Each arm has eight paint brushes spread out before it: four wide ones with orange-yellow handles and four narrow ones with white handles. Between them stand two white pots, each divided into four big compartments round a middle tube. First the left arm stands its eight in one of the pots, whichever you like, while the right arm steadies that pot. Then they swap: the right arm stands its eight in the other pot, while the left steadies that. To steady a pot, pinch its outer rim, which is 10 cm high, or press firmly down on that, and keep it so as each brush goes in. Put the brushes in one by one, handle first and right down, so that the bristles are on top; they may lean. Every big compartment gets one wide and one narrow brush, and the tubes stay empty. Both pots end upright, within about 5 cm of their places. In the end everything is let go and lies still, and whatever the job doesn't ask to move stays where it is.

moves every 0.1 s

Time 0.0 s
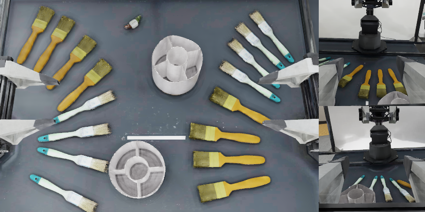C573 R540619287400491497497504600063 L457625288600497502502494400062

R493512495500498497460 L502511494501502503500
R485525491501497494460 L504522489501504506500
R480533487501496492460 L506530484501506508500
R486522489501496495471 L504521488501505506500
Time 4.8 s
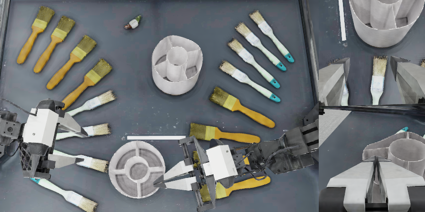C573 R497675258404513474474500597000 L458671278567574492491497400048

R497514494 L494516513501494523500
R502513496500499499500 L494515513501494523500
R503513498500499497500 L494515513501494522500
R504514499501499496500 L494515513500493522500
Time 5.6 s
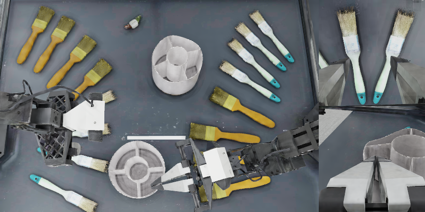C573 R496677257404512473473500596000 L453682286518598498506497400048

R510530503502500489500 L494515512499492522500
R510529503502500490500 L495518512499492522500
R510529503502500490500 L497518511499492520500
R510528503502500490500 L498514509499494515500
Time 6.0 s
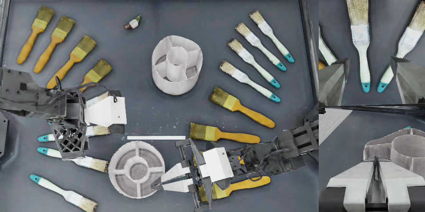C573 R496677257404513473473500596000 L451688289493600498513499401048

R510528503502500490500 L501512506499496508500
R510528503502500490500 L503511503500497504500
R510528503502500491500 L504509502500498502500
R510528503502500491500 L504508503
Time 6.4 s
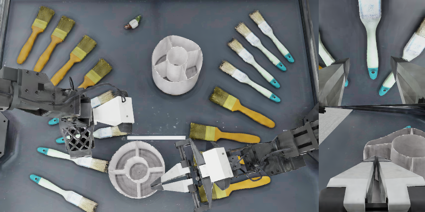C573 R496677257405513473473500596000 L452692290487599497515499401048

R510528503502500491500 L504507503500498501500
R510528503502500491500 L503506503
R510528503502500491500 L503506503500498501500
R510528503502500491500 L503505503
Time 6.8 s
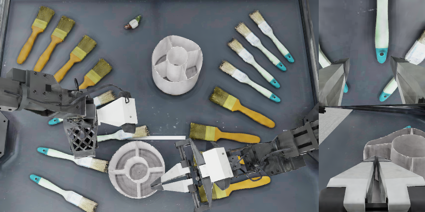C573 R496677257405513473473500596000 L453695291486599497515499401048

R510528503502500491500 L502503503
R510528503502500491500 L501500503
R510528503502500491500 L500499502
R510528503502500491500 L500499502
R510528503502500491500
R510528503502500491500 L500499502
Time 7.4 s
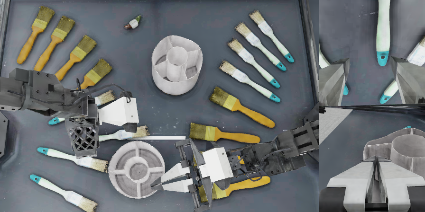C573 R496677257405513473473500596000 L454696291486599497516499401048

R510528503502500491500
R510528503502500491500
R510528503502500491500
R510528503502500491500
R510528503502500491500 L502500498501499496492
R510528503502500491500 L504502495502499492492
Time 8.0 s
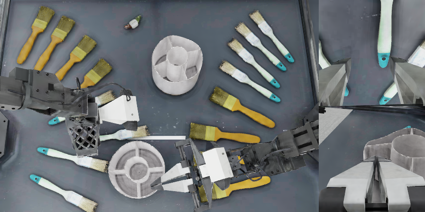C573 R496677257405513473473500596000 L454696291488599497518499402042

R510528503502500491500 L504502493502500490495
R510528503502500491500 L503502491503501489500
R510528503502500491500 L500502493502502493500
R510528503502500491500 L500502493501502493500
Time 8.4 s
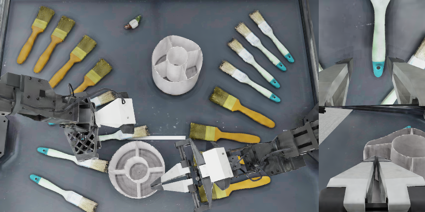C573 R496677257405513473473500596000 L456697290499600500519500402040

R510528503502500491500 L500503493501501492500
R510528503502500491500 L502504492501500490500
R510528503502500491500 L501505491501501490500
R510528503502500491500 L500503494501501494500
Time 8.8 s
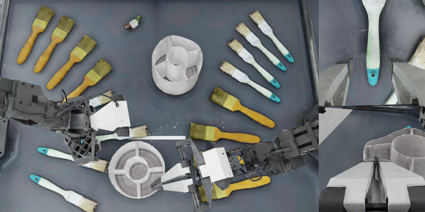C573 R496677257405513473473500596000 L458698288510600501520499402040

R510528503502500491500 L499504496501501497500
R510528503502500491500 L497507497
R510528503502500491500 L497507497
R510528503502500491500 L495510497
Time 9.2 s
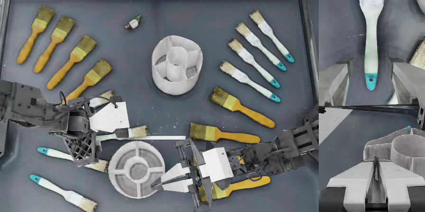C573 R496677257405513473473500596000 L459699288513599502520499402040

R510528503502500491500 L495511497
R510528503502500491500 L495511497
R510528503502500491500 L494511497
R510528503502500491500 L494511498
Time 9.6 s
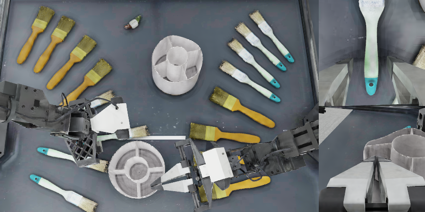C573 R496677257405513473473500596000 L459702288513599502520500402040

R510528503502500491500 L494511498
R510528503502500491500 L495511497
R510528503502500491500 L495511498
R510528503502500491500 L494511498
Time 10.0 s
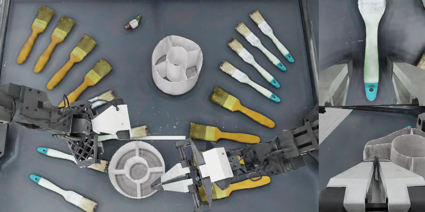C573 R496677257405513473473500596000 L459704288513599502520500402040

R510528503502500491500 L493512497
R510528503502500491500 L500500500500500500500
R510528503502500491500 L500500500
R510528503502500491500
R510528503502500491500
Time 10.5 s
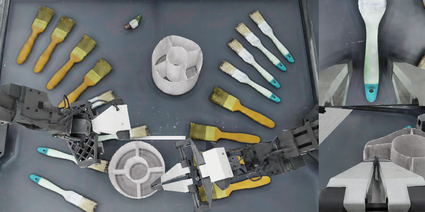C573 R496677257405513473473500596000 L459704288513599502520500402040

R510528503502500491500 L499501499500500500460
R510528503502500491500 L499501499500500500460
R510528503502500491500 L499501499500500500475
R510528503502500491500 L499501499500501501484
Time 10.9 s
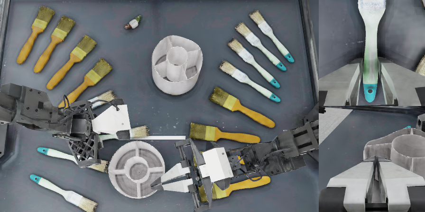C573 R496677257405513473473500596000 L459704288513599502520500402016

R510528503502500491500 L498501499500500501484
R510528503502500491500 L499501500500500500484
R510528503502500491500 L491494501
R510528503502500491500 L483487501
R510528503502500491500 L470488502
R510528503502500491500 L463492502
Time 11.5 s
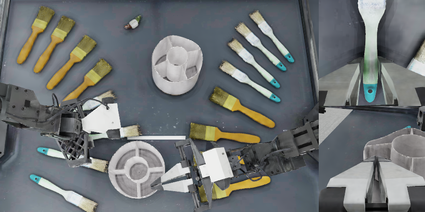C573 R496677257405513473473500596000 L452702288512599502520500402016

R510528503502500491500 L467497503
R510528503502500491500 L466500504
R510528503502500491500 L463501504
R510528503502500491500 L469501503
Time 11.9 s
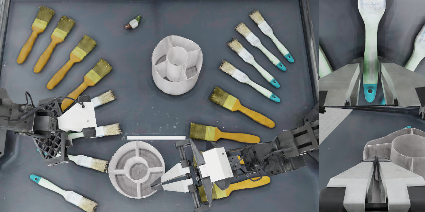C573 R496677257405513473473500596000 L440702289513599502521500402016

R510528503502500491500 L480506502
R510528503502500491500 L488511502
R510528503502500491500 L493509501
R510528503502500491500 L494506501
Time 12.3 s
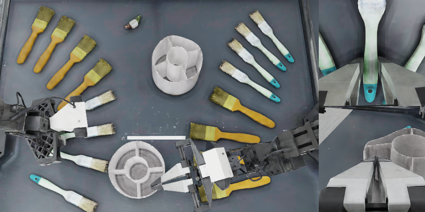C573 R496677257405513473473500596000 L437704289514599502520499402016

R510528503502500491500 L495503501500501502516
R510528503502500491500 L495503501500501502516
R510528503502500491500 L495503501500500502512
R510528503502500491500 L496503501
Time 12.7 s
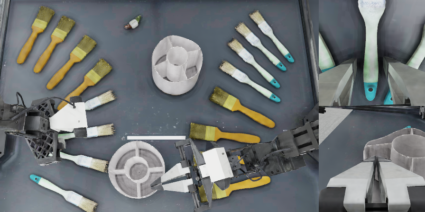C573 R496677257405513473473500596000 L437704289514599502520499402030

R510528503502500491500 L496502501
R510528503502500491500 L498501500
R510528503502500491500
R510528503502500491500 L500487500500501504500
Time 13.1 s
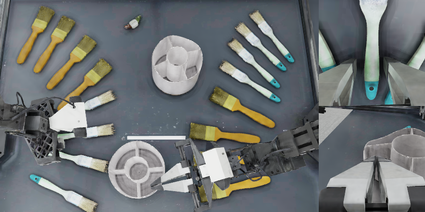C573 R496677257405513473473500596000 L435704289512599502520500402030

R510528503502500491500 L501473500500502507500
R510528503502500491500 L518472502499502508517
R510528503502500491500 L531478504498501507517
R510528503502500491500 L534485504498500506509
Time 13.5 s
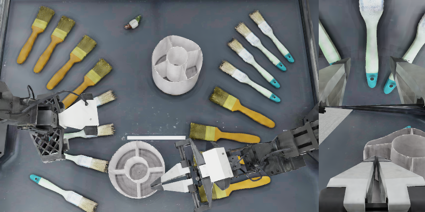C573 R496677257405513473473500596000 L440697290500600501518500402046

R510528503502500491500 L527490503499499505500
R510528503502500491500 L523495502499500503500
R510528503502500491500 L520499502499500502500
R510528503502500491500 L519500502
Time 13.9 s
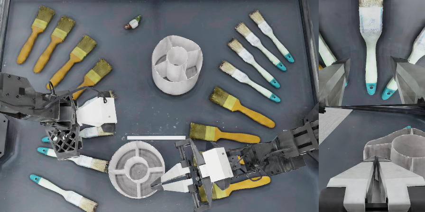C573 R496677257405513473473500596000 L446697291494600499518500402046

R510528503502500491500 L518499502499500500500
R510528503502500491500 L516498502
R510528503502500491500 L515498502500500500500
R510528503502500491500 L515498501
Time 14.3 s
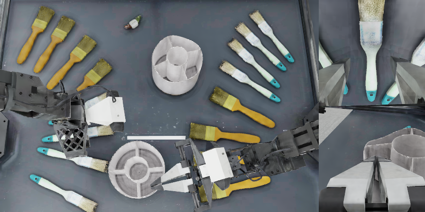C573 R496677257405513473473500596000 L449698291492600498518500402046

R510528503502500491500 L515498501500500500500
R510528503502500491500 L513497501
R510528503502500491500 L510497501
R510528503502500491500 L508496501
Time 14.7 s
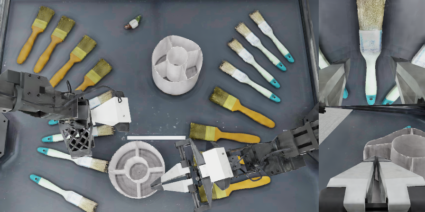C573 R496677257405513473473500596000 L451698291490600498518500402046

R510528503502500491500 L507496501
R510528503502500491500 L507495501
R510528503502500491500 L507495500
R510528503502500491500 L506496500
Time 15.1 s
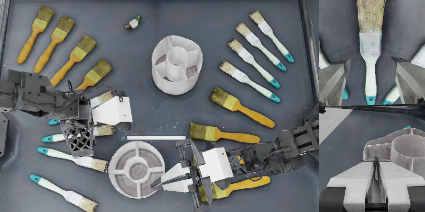C573 R496677257405513473473500596000 L452698291491600498518500402046

R510528503502500491500 L503497500
R510528503502500491500 L502498501
R510528503502500491500 L501498500
R510528503502500491500 L501498500
R510528503502500491500
R510528503502500491500
R510528503502500491500
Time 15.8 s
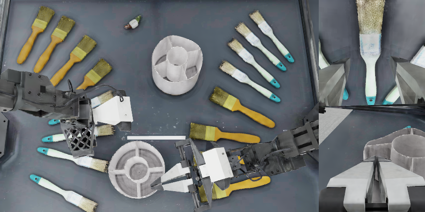C573 R496677257405513473473500596000 L452698291492600498518500402046

R510528503502500491500
R510528503502500491500
R510528503502500491500
R510528503502500491500 L504506500
R510528503502500491500 L508510501
R510528503502500491500 L508513501
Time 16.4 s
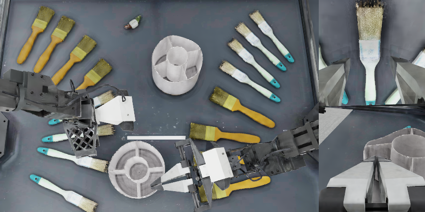C573 R496677257405513473473500596000 L454698292493600499518500402046

R510528503502500491500 L504511501
R510528503502500491500 L503510501
R510528503502500491500 L503510501499500501500
R510528503502500491500 L503511501
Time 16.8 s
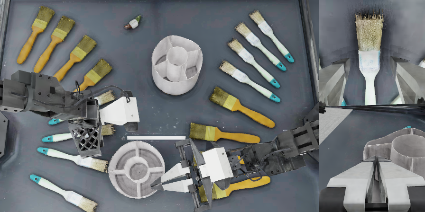C573 R496677257405513473473500596000 L456701292494600498518499402046

R510528503502500491500 L503512501
R510528503502500491500 L503511501
R510528503502500491500 L502511500
R510528503502500491500 L500508500
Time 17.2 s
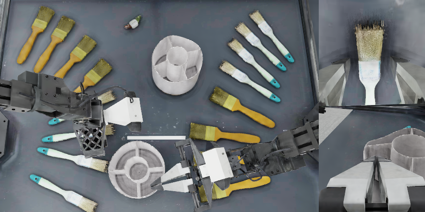C573 R496677257405513473473500596000 L458703292494600498518499402046

R510528503502500491500 L499506500
R510528503502500491500 L498504500
R510528503502500491500 L498505500
R510528503502500491500 L498505500
R510528503502500491500 L498504500
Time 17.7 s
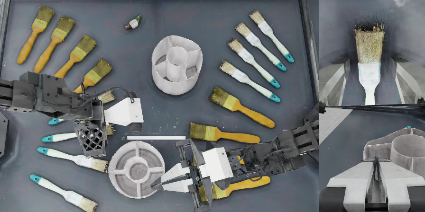C573 R496677257405513473473500596000 L458703292494600498518499402046

R510528503502500491500 L498503500
R510528503502500491500 L499502500
R510528503502500491500
R510528503502500491500
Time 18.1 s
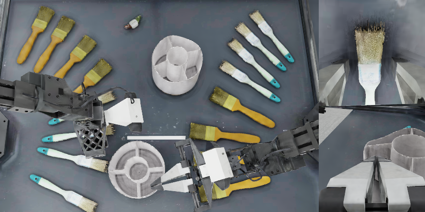C573 R496677257405513473473500596000 L458704292493600498518499402046

R510528503502500491500
R510528503502500491500
R510528503502500491500 L500500500500500500460
R510528503502500491500 L500500500500500500460
R510528503502500491500 L500500500500500500467
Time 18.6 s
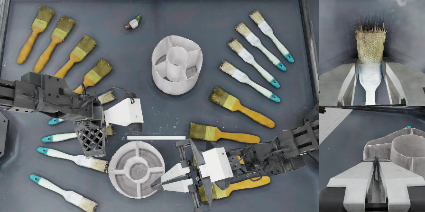C573 R496677257405513473473500596000 L458704292493600498518499402025

R510528503502500491500 L500500500500500500475
R510528503502500491500 L500500500500500500475
R510528503502500491500 L500500500500500500475
R510528503502500491500 L501478498501501493490
R510528503502500491500 L504455496502502486490
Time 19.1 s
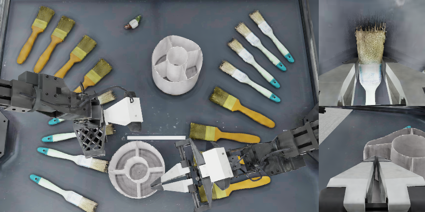C573 R496677257405513473473500596000 L458700292497600498518499402025

R510528503502500491500 L505445491503504481490
R510528503502500491500 L505448486503506479490
R510528503502500491500 L506453482502507479490
R510528503502500491500 L507454482502507478490
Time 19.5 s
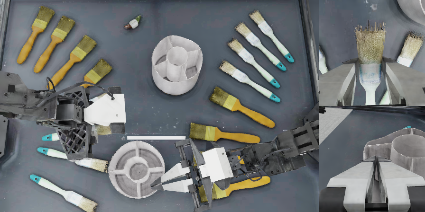C573 R496677257405513473473500596000 L462682288522597501510499401025

R510528503502500491500 L507455482501506478490
R510528503502500491500 L507455482500506478490
R510528503502500491500 L507456482500506478490
R510528503502500491500 L507456482499506478490
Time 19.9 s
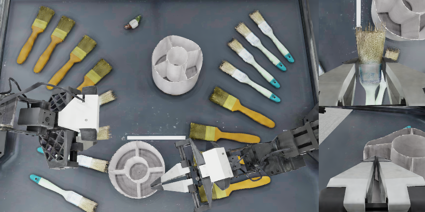C573 R496677257405513473473500596000 L465666282548588499503498400025

R510528503502500491500 L509456481499505478490
R510528503502500491500 L509457481498505478490
R510528503502500491500 L512460482497505478490
R510528503502500491500 L516463483496505478490
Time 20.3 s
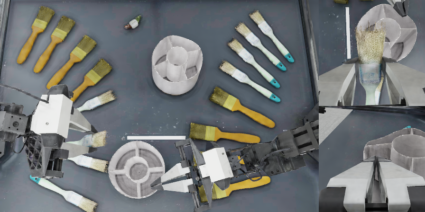C573 R496677257405513473473500596000 L469650277570572494496496400025

R510528503502500491500 L522470484495504478490
R510528503502500491500 L527476484495503478490
R510528503502500491500 L533484485494503478490
R510528503502500491500 L538491485494503479490
